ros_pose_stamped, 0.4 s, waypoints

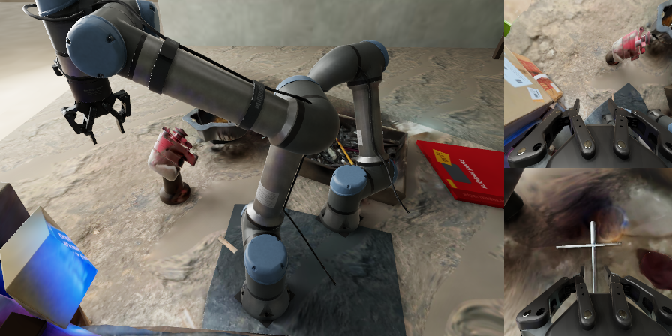R 540 -523 31, 33 -8 -94, -24 -97 0, 41. L 372 387 514, 16 -4 -99, -10 -99 2, 61. Camera -307 589 892, 55 -56 -62, -72 -69 -1
right_pose: {position: {x: 0.5395, y: -0.5229, z: 0.0306}, orientation: {x: 0.978, y: -0.118, z: 0.173, w: 0.019}}
right_gripper: {position: 0.0408}
left_pose: {position: {x: 0.3720, y: 0.3872, z: 0.5140}, orientation: {x: 0.995, y: -0.048, z: 0.083, w: 0.015}}
left_gripper: {position: 0.0613}

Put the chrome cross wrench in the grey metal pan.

right_pose: {position: {x: 0.5411, y: -0.5234, z: 0.0190}, orientation: {x: 0.978, y: -0.118, z: 0.172, w: 0.019}}
right_gripper: {position: 0.0381}
left_pose: {position: {x: 0.3720, y: 0.3872, z: 0.5141}, orientation: {x: 0.995, y: -0.048, z: 0.083, w: 0.016}}
left_gripper: {position: 0.0616}
